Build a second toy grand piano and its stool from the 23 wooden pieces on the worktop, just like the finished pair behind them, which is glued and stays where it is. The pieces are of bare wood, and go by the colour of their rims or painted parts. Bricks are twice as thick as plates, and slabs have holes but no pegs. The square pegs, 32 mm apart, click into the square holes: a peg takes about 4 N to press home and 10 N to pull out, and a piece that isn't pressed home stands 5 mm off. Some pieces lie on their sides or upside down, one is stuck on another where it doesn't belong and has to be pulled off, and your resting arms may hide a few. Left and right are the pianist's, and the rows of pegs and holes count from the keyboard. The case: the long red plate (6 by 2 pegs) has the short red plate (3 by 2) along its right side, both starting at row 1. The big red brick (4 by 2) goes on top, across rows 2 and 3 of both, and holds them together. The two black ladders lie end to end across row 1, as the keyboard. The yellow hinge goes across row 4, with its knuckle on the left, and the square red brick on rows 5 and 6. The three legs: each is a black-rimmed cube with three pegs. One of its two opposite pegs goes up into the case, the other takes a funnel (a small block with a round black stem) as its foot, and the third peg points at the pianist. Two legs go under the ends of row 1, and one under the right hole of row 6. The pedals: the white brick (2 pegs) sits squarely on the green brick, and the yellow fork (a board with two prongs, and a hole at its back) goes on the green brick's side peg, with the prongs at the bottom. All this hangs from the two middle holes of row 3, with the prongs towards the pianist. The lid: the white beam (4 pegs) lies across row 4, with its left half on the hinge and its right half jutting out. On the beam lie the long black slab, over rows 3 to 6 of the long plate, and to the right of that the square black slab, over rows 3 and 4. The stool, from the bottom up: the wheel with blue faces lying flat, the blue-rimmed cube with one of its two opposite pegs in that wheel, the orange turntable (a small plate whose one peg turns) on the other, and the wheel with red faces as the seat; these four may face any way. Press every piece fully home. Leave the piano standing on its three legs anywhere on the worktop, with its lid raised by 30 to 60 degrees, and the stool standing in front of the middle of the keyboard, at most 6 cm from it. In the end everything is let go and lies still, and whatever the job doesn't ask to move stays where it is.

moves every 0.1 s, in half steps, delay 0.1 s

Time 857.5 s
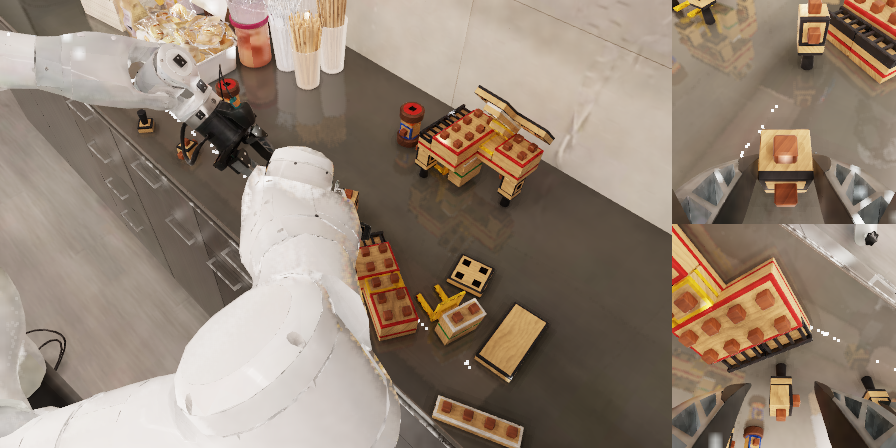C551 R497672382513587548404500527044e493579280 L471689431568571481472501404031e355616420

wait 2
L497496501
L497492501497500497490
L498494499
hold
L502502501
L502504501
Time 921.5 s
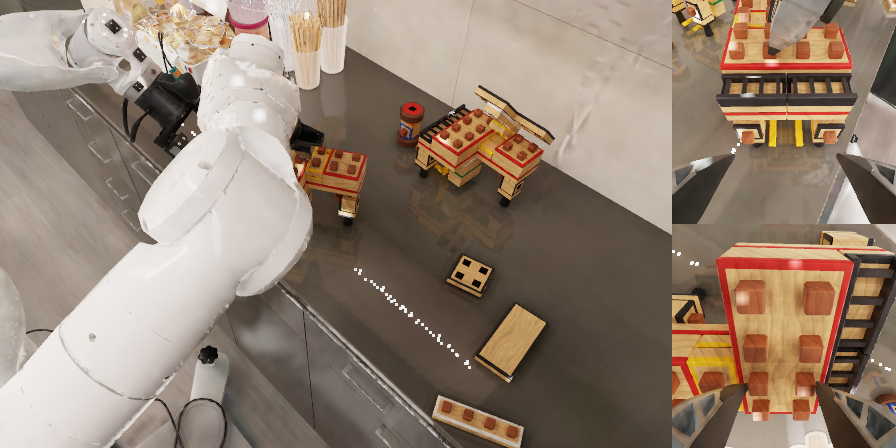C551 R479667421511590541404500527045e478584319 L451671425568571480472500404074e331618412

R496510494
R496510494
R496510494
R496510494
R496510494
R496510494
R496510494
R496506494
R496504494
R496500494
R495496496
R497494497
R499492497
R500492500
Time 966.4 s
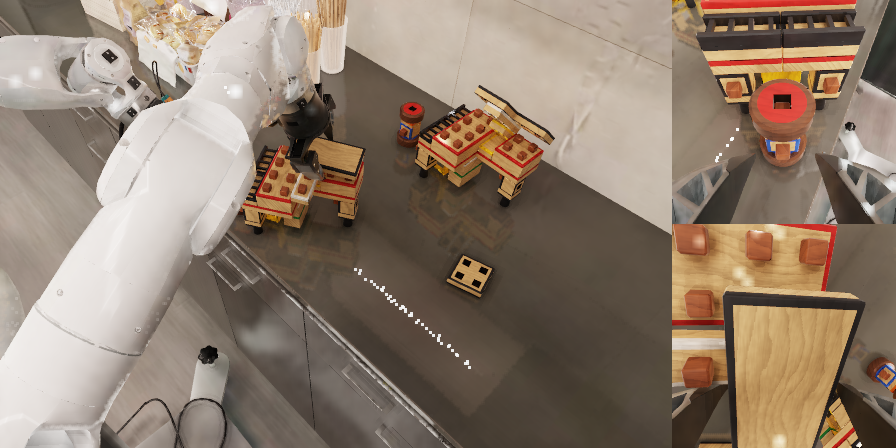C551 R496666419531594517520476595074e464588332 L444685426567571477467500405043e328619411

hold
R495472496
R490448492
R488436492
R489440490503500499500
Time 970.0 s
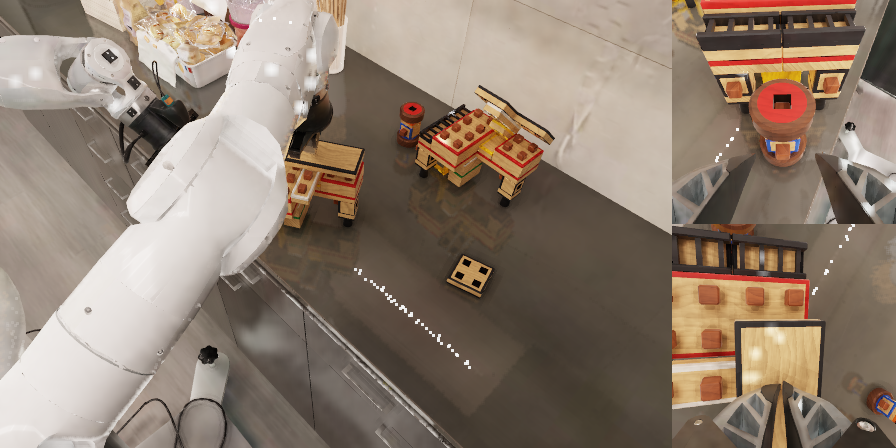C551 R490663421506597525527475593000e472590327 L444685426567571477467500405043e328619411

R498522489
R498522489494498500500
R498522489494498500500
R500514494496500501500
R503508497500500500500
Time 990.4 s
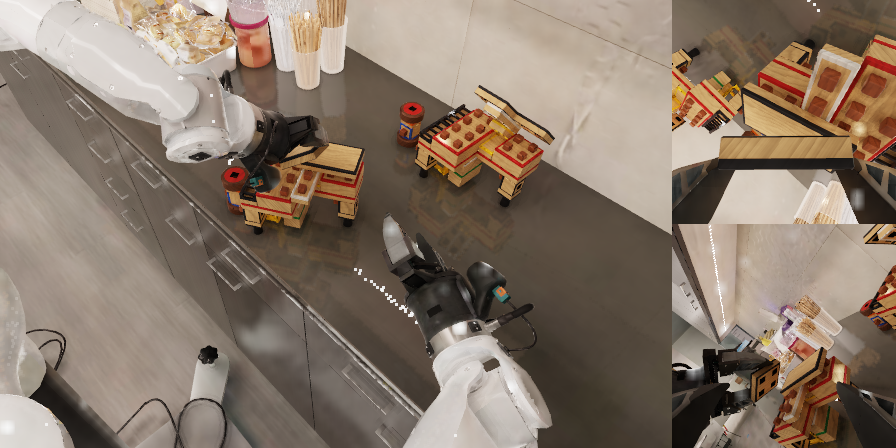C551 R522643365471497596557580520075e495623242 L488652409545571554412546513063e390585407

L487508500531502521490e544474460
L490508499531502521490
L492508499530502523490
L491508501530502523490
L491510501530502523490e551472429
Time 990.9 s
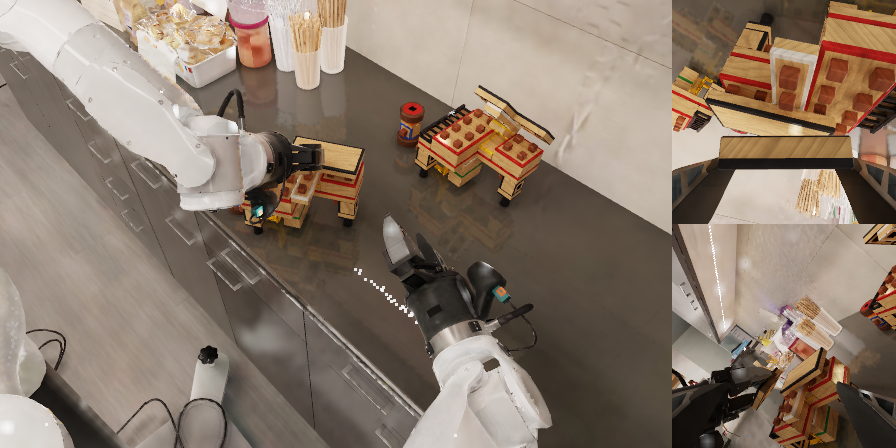C551 R522644365471497596557580520075e495623242 L485655409533562572405522524063e402578395

L493510502529502525490e551474421
L499510504520500516490
L499512502510500508490
L497514501505500504490
L500516500505500504490e516494467
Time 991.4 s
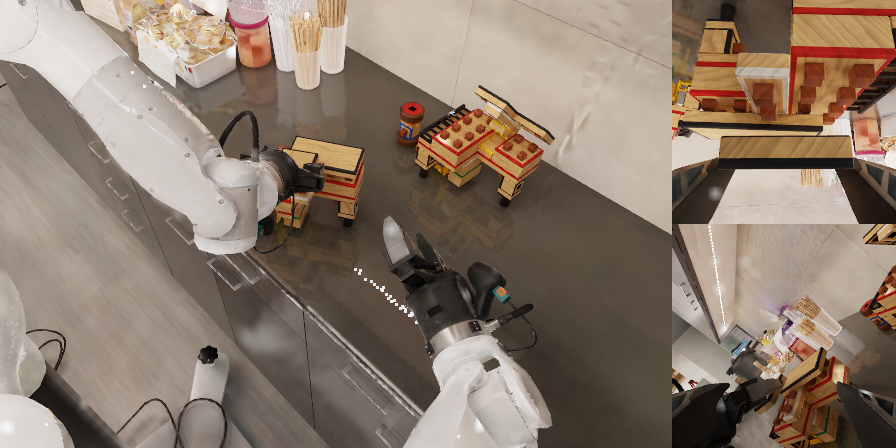C551 R522643365471497596557580520075e495623242 L484658409525552581404504528063e411575383

L499516502505500504490e518492462
L501510503507500505490
L499506502
hold
hold
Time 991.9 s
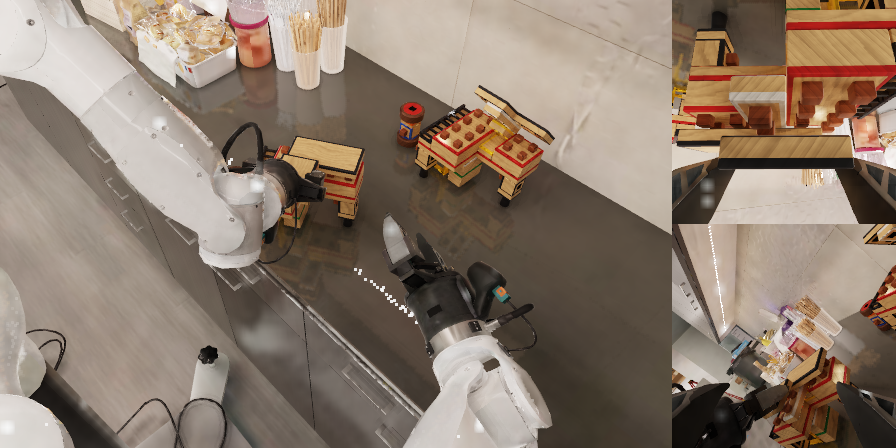C551 R522643365471497596557580520075e495623242 L484661409524550583404500528063e415575378

hold
hold
L499504504
L498506506
L499504504
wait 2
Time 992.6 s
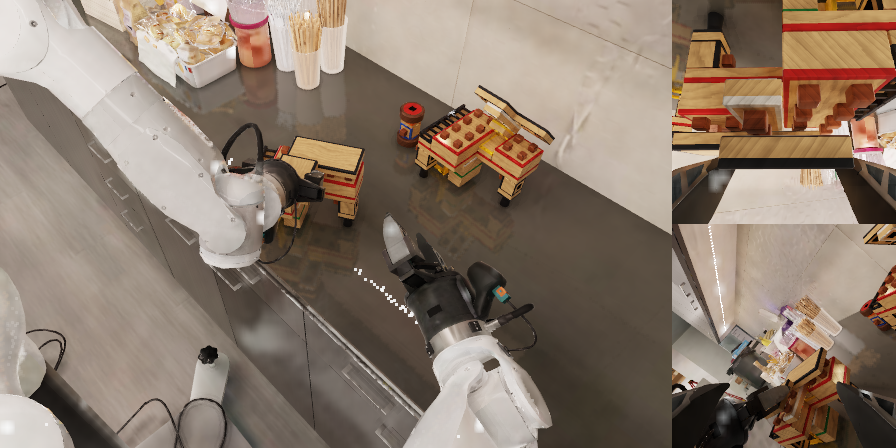C551 R522643365471497596557580520075e495623242 L483662410523550583404499527063e415575378

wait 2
L500502500501500498490
L499502502
L500504500
L500506500e505496485
L500508500e506496483
L502506501
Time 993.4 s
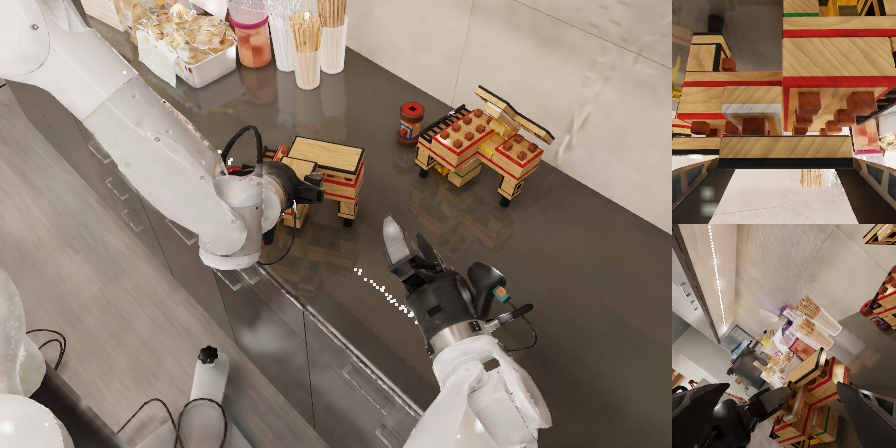C551 R522643365471497596557580520075e495623242 L483663410524550583404500528063e415575377

L502508501
L498514499
L494516498497498501490
L494514498
L492516497
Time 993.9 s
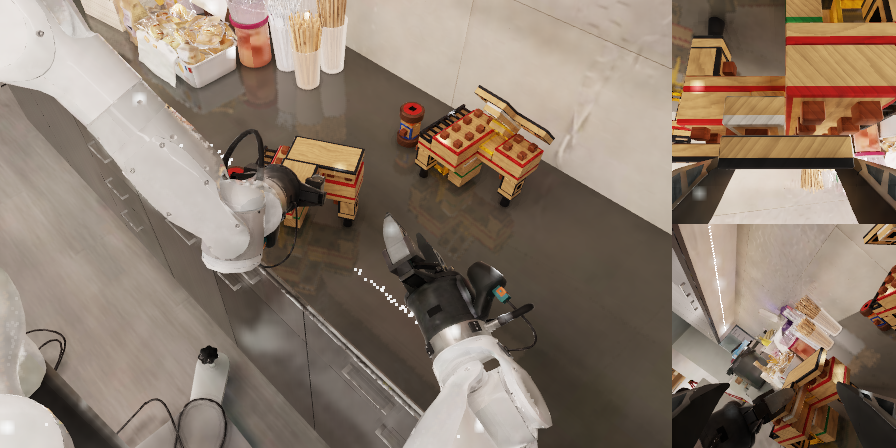C551 R522643365471497596557580520075e495623242 L484664410524550583404500528063e416576376

L491518497499498504490
L491520497
L491518497
L491516497
L494510498
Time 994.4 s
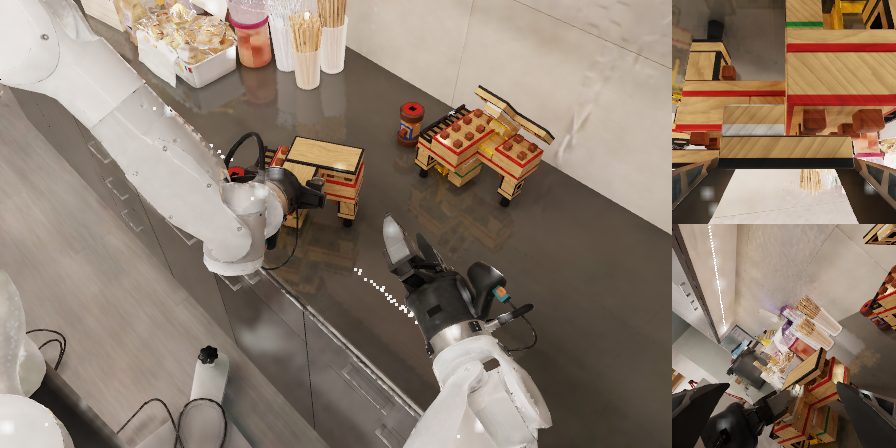C551 R522643365471497596557580520075e495623242 L484666410523550583404500527063e417577376

L498504499499500502490
L498502499
L499500502501500498490
hold
hold
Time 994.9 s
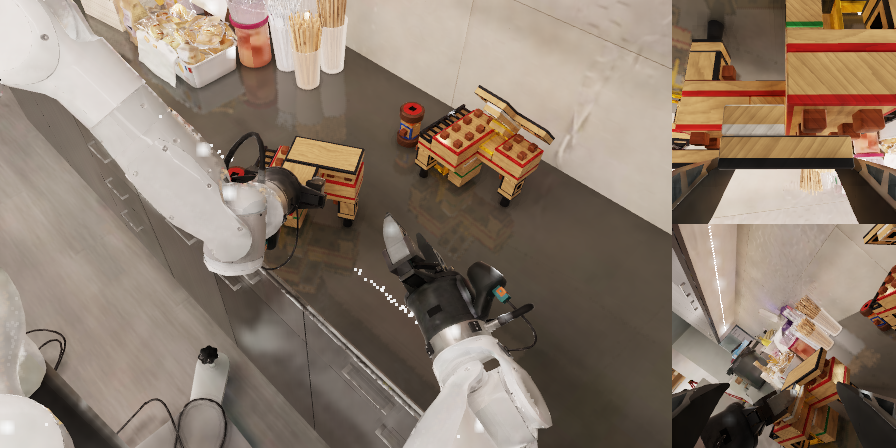C551 R522643365471497596557580520075e495623242 L484666410523550583404500527063e417577376

hold
hold
L499496502495500502490
L501494503490500503490
L501488504482498504490
L502482507475500506490
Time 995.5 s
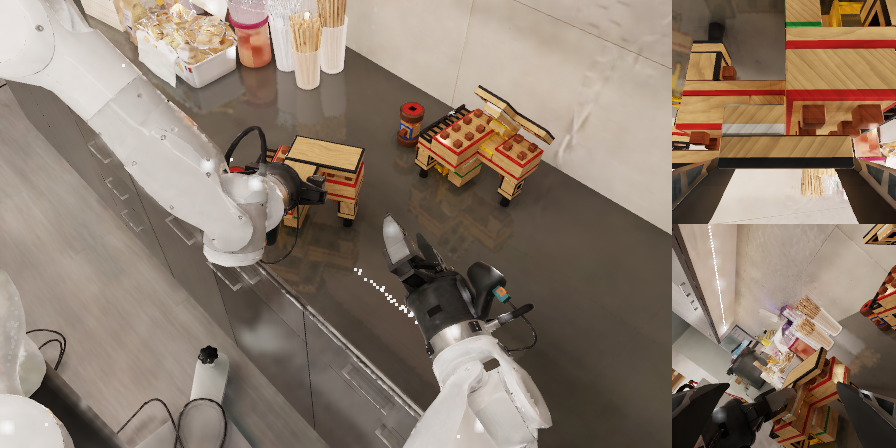C551 R522643365471497596557580520075e495623242 L484665410523555580404499527063e415576379

L502480511471498505490
L504480514473498505490
L504480514472498507490
L504480514472498507490
L504482514473498505490
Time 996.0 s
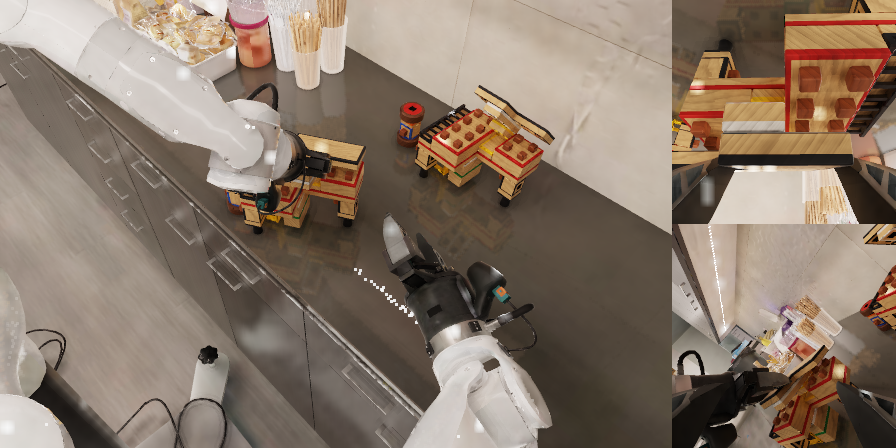C551 R522643365471497596557580520075e495623242 L484661412518573565404499528063e406574388

L505484517473498505490
L504484518472498507490
L506484519472498507490
L506486519473496505490e499510508
L505488521473496505490e505510504
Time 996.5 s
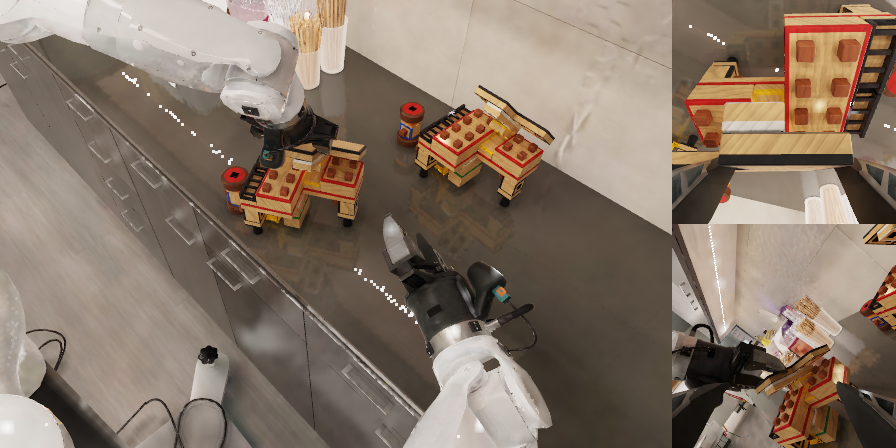C551 R522643365471497596557580520075e495623242 L485657416512590541404500528063e402577395

L506490519479498505490
L505492517483498505490
L504492514483498505490
L502494511490498503490
L502498507
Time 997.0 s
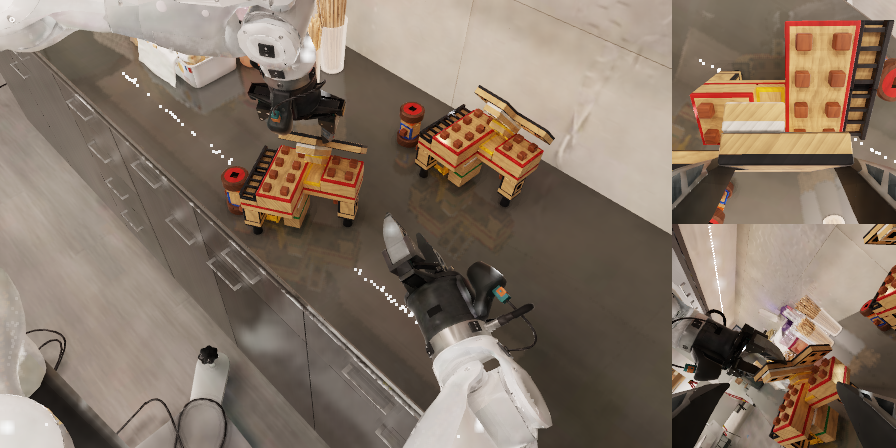C551 R522643365471497596557580520075e495623242 L486655420507597524404500527063e404580396

Le503490491
Le501490490
hold
hold
hold
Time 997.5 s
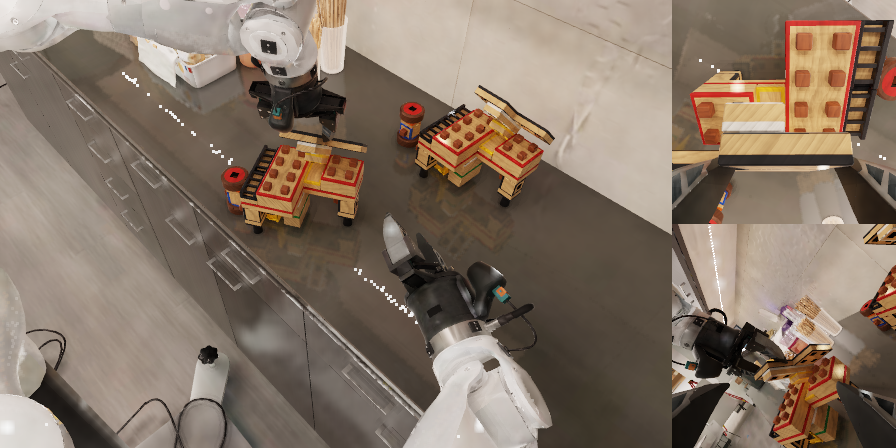C551 R522643365471497596557580520075e495623242 L486655420506597524404500527063e405580395

L500498500500500500514
L500498500500500500512
L500498500500500500510
hold
hold
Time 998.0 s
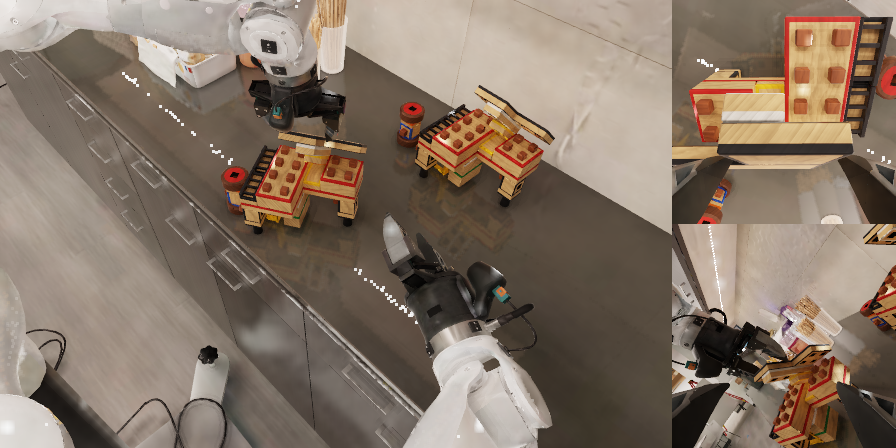C551 R522643365471497596557580520075e495623242 L486655420506597524404500527074e405579395

hold
L499476496
L499452491
L500440489
L500442487
L501466492e500480481
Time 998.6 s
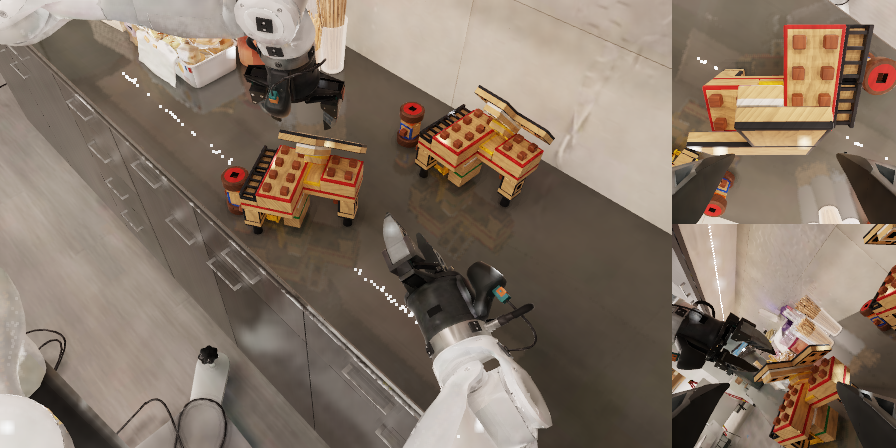C551 R522643365471497596557580520075e495623242 L486646419506597524404499527074e404577393

L501490496e501488485
L497502503
hold
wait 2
L483488507
L468476514
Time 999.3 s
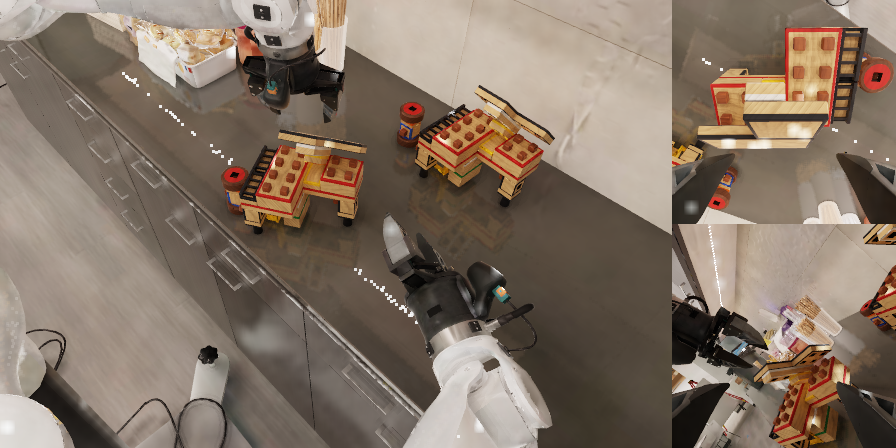C551 R522643365471497596557580520075e495623242 L485643418506597524404500527074e403574391

L449464524
L439460527
L429452532e437458497
L426450535e436458490
L430454535
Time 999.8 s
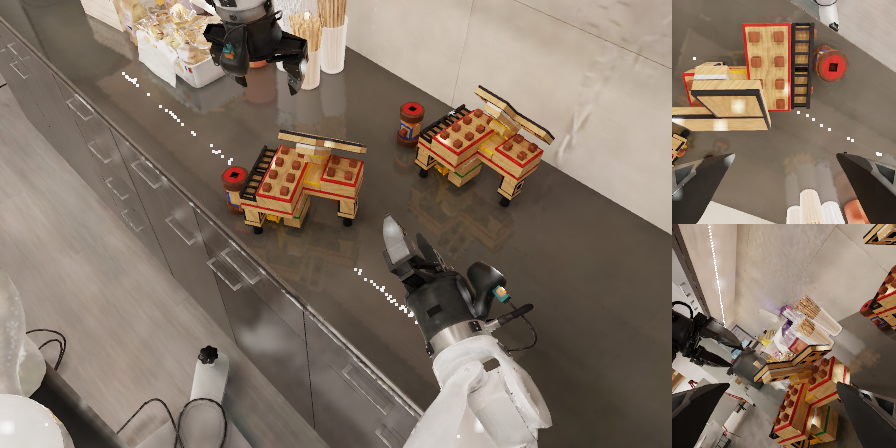C551 R522643365471497596557580520075e495623242 L473633423507597523404500528074e391567393

L437462529
L466480513
L492496504e495490490
L500502500e504492489
hold
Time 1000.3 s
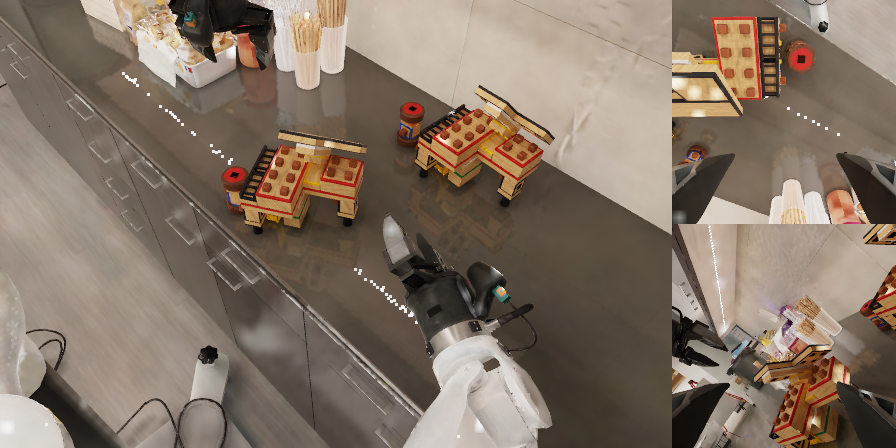C551 R522643365471497596557580520075e495623242 L461626429506597523404500527074e381562392

hold
hold
hold
hold
hold
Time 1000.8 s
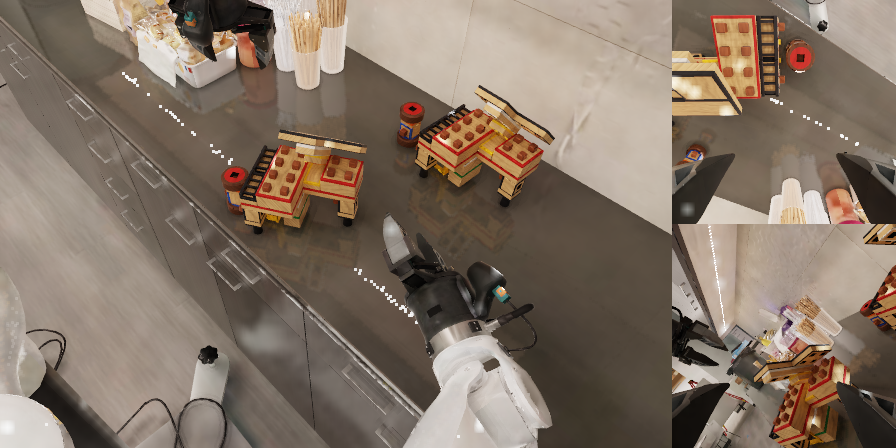C551 R522643365471497596557580520075e495623242 L461625429506597524404500527074e381562392

hold
hold
hold
hold
hold
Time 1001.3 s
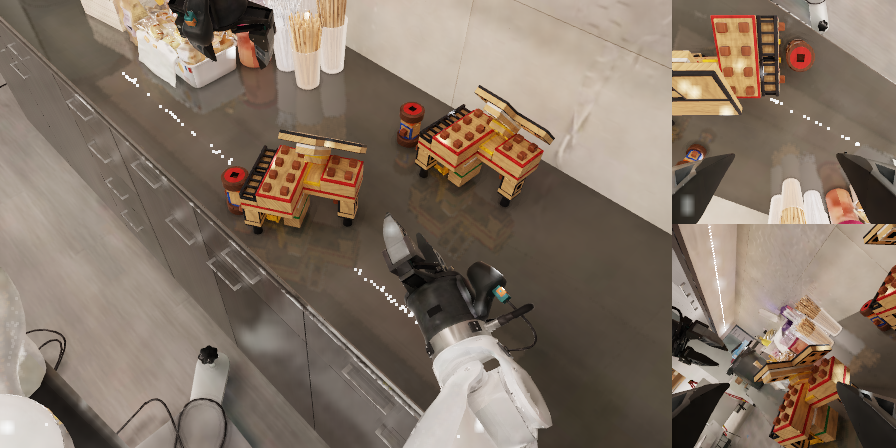C551 R522643365471497596557580520075e495623242 L461625429506597524404500527074e381562392

hold
hold
hold
hold
hold
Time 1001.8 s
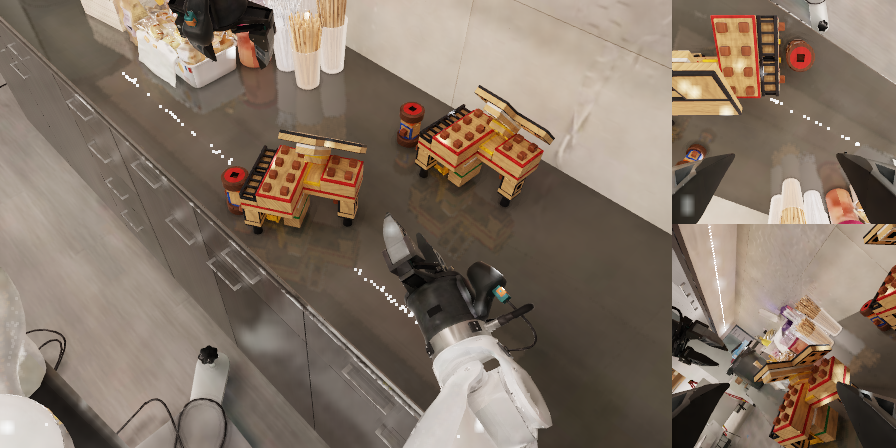C551 R522643365471497596557580520075e495623242 L461625429506597524404500527074e381562392

done
